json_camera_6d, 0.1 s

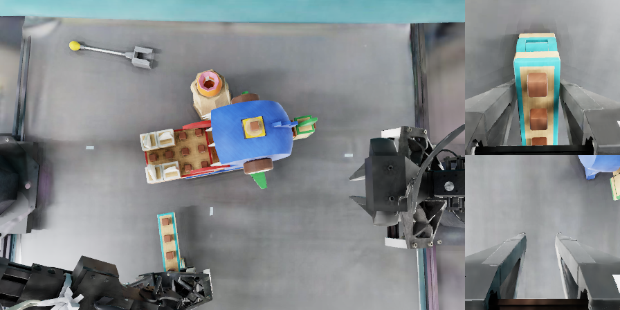R 192 49 509, -43 10 90, 1 -99 12, 22. L -112 239 647, -1 14 99, -99 15 -3, 31. Camera 721, 0 -12 -99
{"right": {"position": [0.192, 0.049, 0.509], "rotation": [-0.905, -0.064, -0.421, 0.014, -0.993, 0.121], "gripper": 0.022}, "left": {"position": [-0.112, 0.239, 0.647], "rotation": [0.154, 0.979, -0.134, -0.988, 0.151, -0.035], "gripper": 0.031}}

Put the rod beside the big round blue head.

{"right": {"position": [0.192, 0.049, 0.509], "rotation": [-0.905, -0.064, -0.420, 0.014, -0.992, 0.122], "gripper": 0.022}, "left": {"position": [-0.116, 0.239, 0.659], "rotation": [0.154, 0.981, -0.120, -0.987, 0.148, -0.058], "gripper": 0.000}}
